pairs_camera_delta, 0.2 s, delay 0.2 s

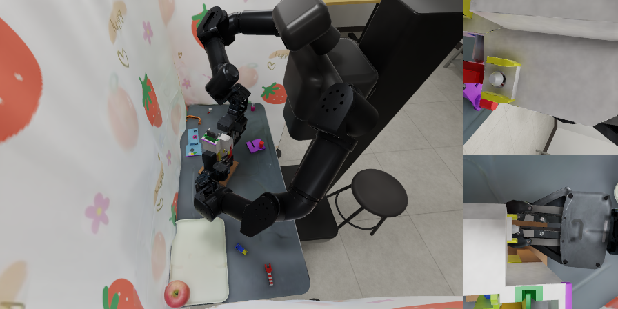R 4 -59 948, -13 73 67, -89 -39 26, 15. L -8 18 982, 50 -54 68, 87 28 -41, 10. Camera 956, 0 -56 -83

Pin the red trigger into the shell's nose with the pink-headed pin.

R: position x=-2 y=+4 z=-3 rotation rx=+0.0 ry=+0.0 rz=-0.1 grip=-15 | L: position x=+0 y=+0 z=+0 grip=-10
